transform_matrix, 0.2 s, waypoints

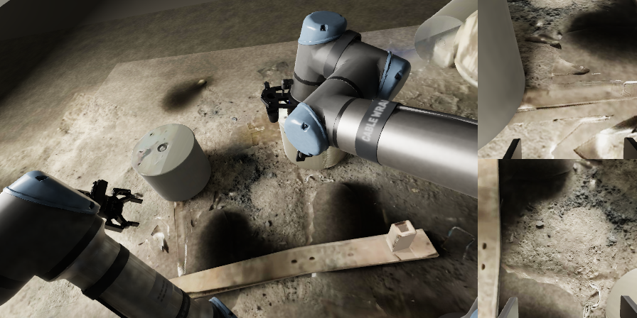R 464 -84 284, 2 24 -97, 100 -7 0, 88. L 533 458 87, -5 -71 -70, -100 6 0, 87. Camera -2 0 848, 65 9 -76, -15 -96 -24
right matrix: 0.065 0.998 0.019 0.464 0.968 -0.068 0.242 -0.084 0.242 0.003 -0.970 0.284; gripper: 0.088
left matrix: -0.042 -0.998 -0.047 0.533 -0.703 0.063 -0.709 0.458 0.710 0.003 -0.704 0.087; gripper: 0.087

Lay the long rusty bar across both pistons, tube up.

right matrix: 0.056 0.998 0.009 0.379 0.987 -0.057 0.149 -0.165 0.149 0.001 -0.989 0.248
